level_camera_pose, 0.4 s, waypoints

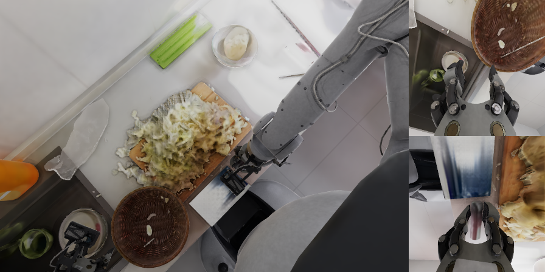R 115 840 69, -24 94 -23, -69 0 72, 28. L -279 742 -158, 13 91 38, 95 0 -33, 54. Camera 1064, 0 98 20, 100 0 0
R529710267476594477431500572028 L430685211513591538595500467054

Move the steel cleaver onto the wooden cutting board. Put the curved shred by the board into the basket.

R528712267476594477431500572050 L420683205508591541598500481054
